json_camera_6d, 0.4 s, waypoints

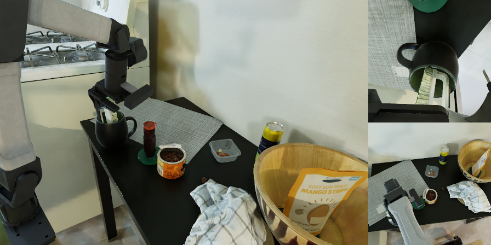R -253 -65 734, -24 67 70, -52 51 -68, 53. Camera 503, 6 -85 -52
{"arm": {"position": [-0.253, -0.065, 0.734], "rotation": [0.817, 0.529, -0.228, -0.523, 0.515, -0.679], "gripper": 0.053}}

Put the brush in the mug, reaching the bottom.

{"arm": {"position": [-0.246, -0.037, 0.753], "rotation": [0.834, 0.496, -0.239, -0.505, 0.514, -0.694], "gripper": 0.013}}
